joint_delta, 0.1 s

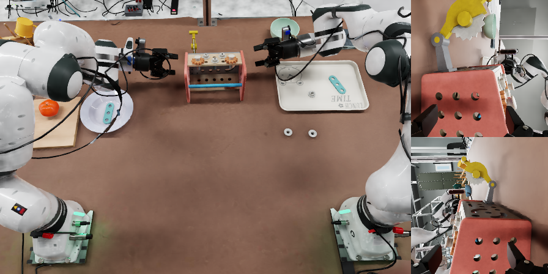R joints -2 52 10 -88 78 104 -46, 639 -192 121, -9 98 -20, -1 -20 -98, 89. L joints -28 44 15 -103 -104 105 51, 609 133 114, 7 -97 -24, 4 -24 97, 89. Camera -188 -2 1049, 44 2 -90, -1 -100 -2

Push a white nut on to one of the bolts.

R502495500494501503499501 L499501500503499504498501
